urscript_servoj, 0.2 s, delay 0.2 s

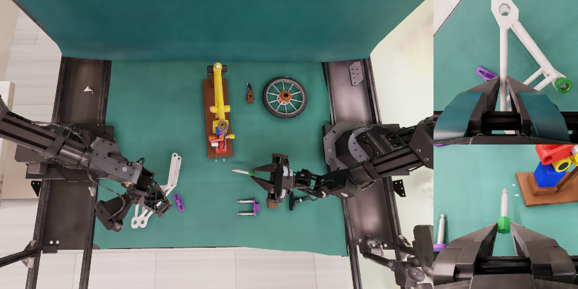R joints 33 8 57 68 -42 -42, -81 -112 57, 22 79 -56, 97 -13 20, 16. L joints -22 -5 39 -20 51 123, -165 202 93, -29 -1 -96, 64 74 -21, 7. Camera -150 25 793, 22 -2 -97, 0 -100 2
servoj([0.5705, 0.1393, 0.9944, 1.1877, -0.7395, -0.7279]) # right
rq_move(188) # right
servoj([-0.3839, -0.0913, 0.6866, -0.3558, 0.8823, 2.1389]) # left
rq_move(227) # left

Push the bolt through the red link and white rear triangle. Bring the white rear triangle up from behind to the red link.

servoj([0.6061, 0.1552, 1.0621, 1.2036, -0.8996, -0.9433]) # right
rq_move(255) # right
servoj([-0.4295, -0.1161, 0.6629, -0.3853, 0.5820, 2.1911]) # left
rq_move(255) # left
